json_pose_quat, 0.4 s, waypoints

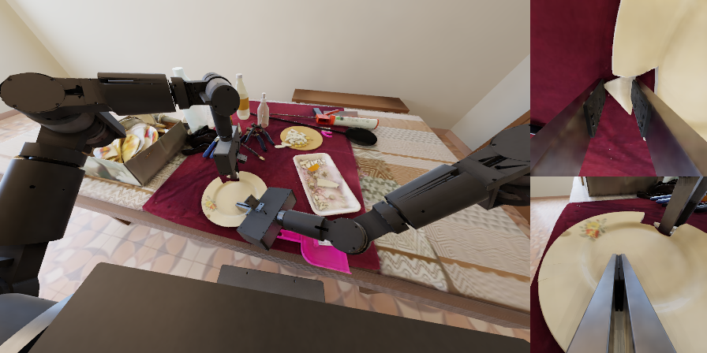R 372 123 22, 36 80 -49, 91 -40 1, 0. L 517 186 13, 0 0 -100, -100 -10 0, 26. Base. Head 9 49. Camera 148 13 438, 65 9 -75, 14 -99 0
{"right": {"position": [0.372, 0.123, 0.022], "rotation": [0.273, -0.721, -0.473, -0.426], "gripper": 0.000}, "left": {"position": [0.517, 0.186, 0.013], "rotation": [0.001, -0.741, 0.672, -0.002], "gripper": 0.026}, "base": [0.000, 0.000, 0.000], "head": [0.149, 0.848]}

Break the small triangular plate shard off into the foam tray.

{"left": {"position": [0.517, 0.196, 0.025], "rotation": [0.001, -0.744, 0.668, 0.000], "gripper": 0.000}, "head": [0.148, 0.847]}
